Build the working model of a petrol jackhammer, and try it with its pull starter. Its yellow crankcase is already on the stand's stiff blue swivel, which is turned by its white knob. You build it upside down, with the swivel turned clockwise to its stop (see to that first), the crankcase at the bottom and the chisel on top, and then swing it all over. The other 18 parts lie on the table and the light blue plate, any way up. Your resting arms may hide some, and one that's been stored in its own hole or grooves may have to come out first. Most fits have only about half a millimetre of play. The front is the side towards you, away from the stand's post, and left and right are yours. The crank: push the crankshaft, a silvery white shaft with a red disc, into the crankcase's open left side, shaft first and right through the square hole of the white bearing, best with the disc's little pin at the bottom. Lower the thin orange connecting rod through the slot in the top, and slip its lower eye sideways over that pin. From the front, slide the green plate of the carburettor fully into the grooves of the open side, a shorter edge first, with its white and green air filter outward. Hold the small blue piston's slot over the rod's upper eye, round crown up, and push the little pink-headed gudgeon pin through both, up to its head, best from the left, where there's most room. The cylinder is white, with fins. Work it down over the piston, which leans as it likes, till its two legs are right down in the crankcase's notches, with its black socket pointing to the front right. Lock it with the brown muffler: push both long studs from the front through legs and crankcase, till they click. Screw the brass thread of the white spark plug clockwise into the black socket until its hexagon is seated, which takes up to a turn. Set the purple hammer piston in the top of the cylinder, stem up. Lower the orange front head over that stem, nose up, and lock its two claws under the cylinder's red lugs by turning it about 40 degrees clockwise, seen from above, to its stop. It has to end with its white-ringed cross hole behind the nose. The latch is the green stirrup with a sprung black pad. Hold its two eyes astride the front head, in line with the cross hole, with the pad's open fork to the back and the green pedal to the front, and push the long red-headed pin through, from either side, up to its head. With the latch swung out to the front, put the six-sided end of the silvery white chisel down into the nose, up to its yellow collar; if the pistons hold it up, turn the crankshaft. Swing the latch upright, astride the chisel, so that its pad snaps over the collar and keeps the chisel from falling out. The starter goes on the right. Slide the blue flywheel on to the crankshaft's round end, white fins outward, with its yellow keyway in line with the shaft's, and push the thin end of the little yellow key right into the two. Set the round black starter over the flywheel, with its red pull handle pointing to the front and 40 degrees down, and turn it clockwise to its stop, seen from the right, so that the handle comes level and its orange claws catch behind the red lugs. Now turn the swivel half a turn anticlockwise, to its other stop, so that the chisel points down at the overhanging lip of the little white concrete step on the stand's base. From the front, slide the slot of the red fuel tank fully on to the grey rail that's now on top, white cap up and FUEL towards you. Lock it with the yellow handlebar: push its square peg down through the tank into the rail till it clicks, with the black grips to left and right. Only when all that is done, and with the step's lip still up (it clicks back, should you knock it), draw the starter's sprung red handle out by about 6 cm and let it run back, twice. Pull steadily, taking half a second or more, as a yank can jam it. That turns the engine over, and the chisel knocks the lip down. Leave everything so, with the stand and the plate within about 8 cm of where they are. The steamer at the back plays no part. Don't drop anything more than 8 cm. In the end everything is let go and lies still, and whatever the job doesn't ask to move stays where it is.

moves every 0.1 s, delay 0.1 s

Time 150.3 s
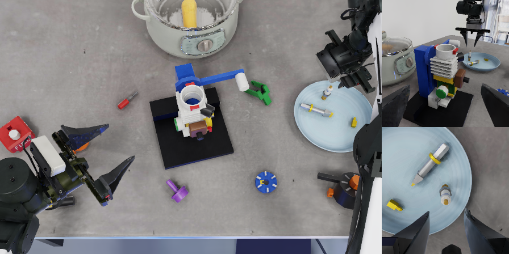C566 R586697368500600500465500594036 L467664317577513562563497422079

hold
R499509499
R499516498499499500500
R498516501
R498507504
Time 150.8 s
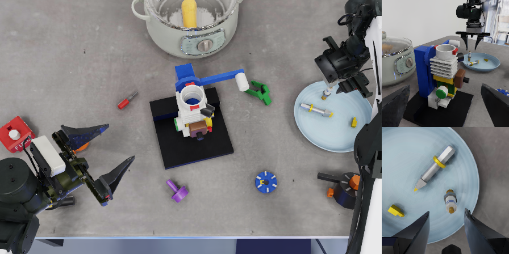C566 R586703367500600497464503593036 L467664317577512562563497422079

R498504504
R499505503
R499507503
R499506503
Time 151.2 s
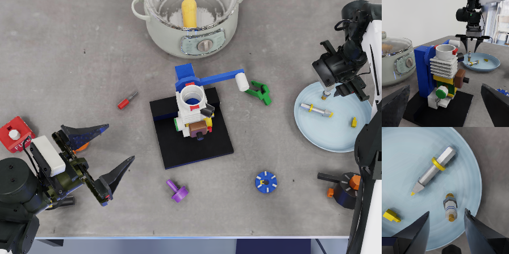C566 R586706367500600498464502593036 L467664317577512562563497422079

R499503503
R499503503
R499504503
R499503503
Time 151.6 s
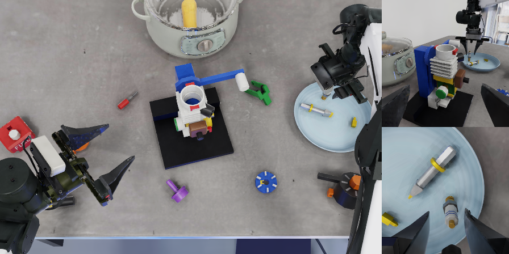C566 R586709367500600498464502593036 L467664317577512562563497422079

R499500503
R499498503
R499498502502499500464
R499498502502499500464
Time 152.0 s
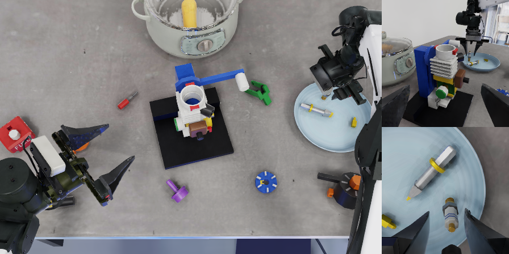C566 R586709367500600498464502593029 L467664317577512562563497422079

R499497503501499500478
R499498502501500500487
R499500500500500500488
R499501499500500500488
